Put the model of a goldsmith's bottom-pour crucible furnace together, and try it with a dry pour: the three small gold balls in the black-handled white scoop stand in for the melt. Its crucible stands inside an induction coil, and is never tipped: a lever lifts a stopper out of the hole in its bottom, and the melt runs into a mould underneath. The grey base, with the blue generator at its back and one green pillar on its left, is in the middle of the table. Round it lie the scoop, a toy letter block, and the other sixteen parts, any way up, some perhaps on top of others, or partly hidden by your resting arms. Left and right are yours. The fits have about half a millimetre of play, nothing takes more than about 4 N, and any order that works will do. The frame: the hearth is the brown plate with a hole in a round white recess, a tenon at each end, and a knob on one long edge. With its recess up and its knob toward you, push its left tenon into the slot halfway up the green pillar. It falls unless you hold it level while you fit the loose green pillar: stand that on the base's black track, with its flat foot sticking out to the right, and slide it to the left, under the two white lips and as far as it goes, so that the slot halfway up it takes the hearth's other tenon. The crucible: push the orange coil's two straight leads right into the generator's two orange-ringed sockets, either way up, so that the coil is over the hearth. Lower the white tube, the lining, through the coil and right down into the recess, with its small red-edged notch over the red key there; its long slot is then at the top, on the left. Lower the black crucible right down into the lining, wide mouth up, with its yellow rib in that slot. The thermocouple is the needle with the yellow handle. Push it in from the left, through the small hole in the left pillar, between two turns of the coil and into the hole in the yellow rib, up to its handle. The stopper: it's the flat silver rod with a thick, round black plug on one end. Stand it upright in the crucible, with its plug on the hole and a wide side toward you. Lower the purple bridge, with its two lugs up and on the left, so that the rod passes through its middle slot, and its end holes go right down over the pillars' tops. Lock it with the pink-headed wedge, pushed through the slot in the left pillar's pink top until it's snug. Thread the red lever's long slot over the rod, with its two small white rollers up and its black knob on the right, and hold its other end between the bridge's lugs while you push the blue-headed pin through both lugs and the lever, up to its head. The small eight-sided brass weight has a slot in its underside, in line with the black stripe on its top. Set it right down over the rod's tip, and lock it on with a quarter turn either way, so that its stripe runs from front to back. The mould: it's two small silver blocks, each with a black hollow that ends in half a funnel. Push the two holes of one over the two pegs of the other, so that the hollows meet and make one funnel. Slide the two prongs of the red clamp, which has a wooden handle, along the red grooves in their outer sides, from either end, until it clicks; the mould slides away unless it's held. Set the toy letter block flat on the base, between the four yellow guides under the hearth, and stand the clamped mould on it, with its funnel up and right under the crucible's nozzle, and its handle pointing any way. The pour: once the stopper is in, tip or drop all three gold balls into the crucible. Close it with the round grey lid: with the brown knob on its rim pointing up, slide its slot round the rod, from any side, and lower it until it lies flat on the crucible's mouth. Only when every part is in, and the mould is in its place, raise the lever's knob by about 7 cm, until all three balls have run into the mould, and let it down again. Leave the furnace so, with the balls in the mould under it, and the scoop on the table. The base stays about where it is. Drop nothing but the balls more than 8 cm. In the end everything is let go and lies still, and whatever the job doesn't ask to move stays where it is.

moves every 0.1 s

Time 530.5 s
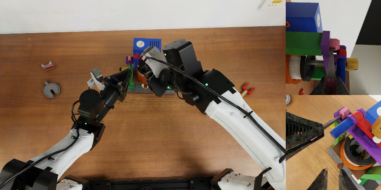C568 R502634320448571547567500574014 L488641329553505584500400506012

L500499507501500499490
L500499504
hold
hold
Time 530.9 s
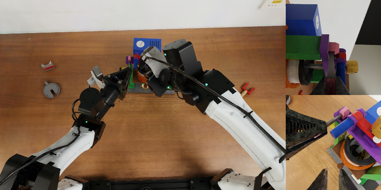C568 R502634320448571547567500574014 L488641330553504584500400505012

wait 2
L500500502
L500500504
L500500507
L500500508
L500500507
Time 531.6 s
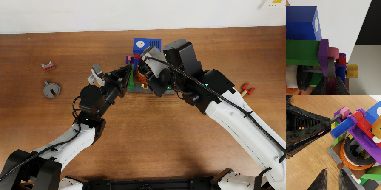C568 R502634320448571547567500574014 L488641332553504584500400505012

L500500506
L501500507
L501500507
L500500506
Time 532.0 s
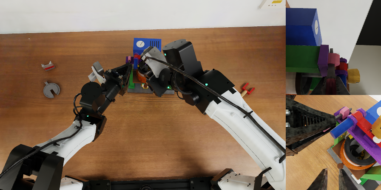C568 R502634320448571547567500574014 L489641335553504584500400505012

L500500505
L500500503
L500500503
L500500503
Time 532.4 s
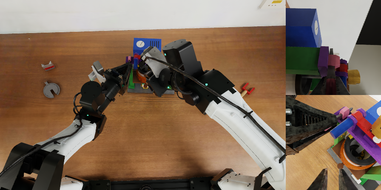C568 R502634320448571547567500574014 L489641335554504584500400505012

L500500502
L500499502
L500499503
L500499502
L500499502
L500499502
L500499502
L500499502
L500499502
L500499502
L501499501
L501499499
L501499500500500500522
L500499500500500500522
L500500499500500500516
L500503497
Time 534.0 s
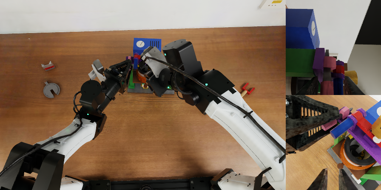C568 R502634320448571547567500574014 L489640336554503584500400504033

L500504497
L500504497
L500504497
L499504498
L499504498
L499504497
L500504497
L500503498
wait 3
L497500496
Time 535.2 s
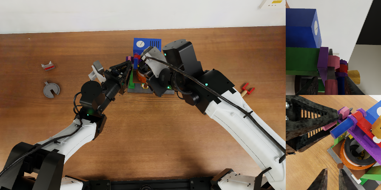C568 R502634320448571547567500574014 L489641335554504584500400505033

L494499494
L488497484
L482492477
L479495485500499504500
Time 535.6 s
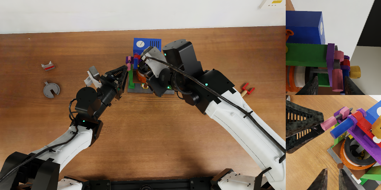C568 R502634320448571547567500574014 L484643330552506585500400507033

L479502497497498509500
L479508513495498514540
L479506525496498518540
L486492526501500515540
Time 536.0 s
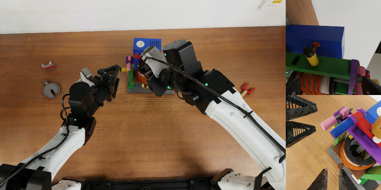C568 R502634320448571547567500574014 L476649333546524586512403520078

L484493529501501516527
L479503529496501518515
L482502525498501515500
L480499524498502516500
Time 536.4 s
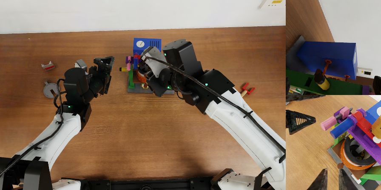C568 R502634320448571547567500574014 L469653339540538583526408529099

L475502524495503518500
L479499521497503514500
L476498520497505515500
L472501517493506517500
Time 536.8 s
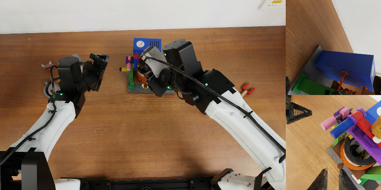C568 R502634320448571547567500574014 L460657343534554577539418541099

L464502516490507518500
L461500514490509518500
L460499513491509517500
L459500513491509516500
